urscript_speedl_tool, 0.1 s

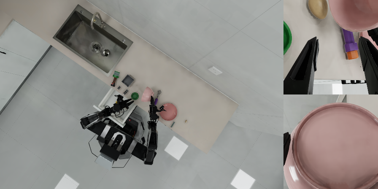R 95 1328 53, -4 9 100, 16 98 -8, 93. L -91 1338 29, 82 35 45, 54 -72 -43, 37. Camera 1478, 0 100 6, 100 0 0

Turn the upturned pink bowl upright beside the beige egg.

speedl(in_tool([-0.091, 0.017, 0.076, 0.17, -0.09, 0.35]), a=5) # right
rq_move(112) # right
speedl(in_tool([0.117, 0.071, 0.071, -0.43, 0.48, -0.94]), a=5) # left
rq_move(155) # left
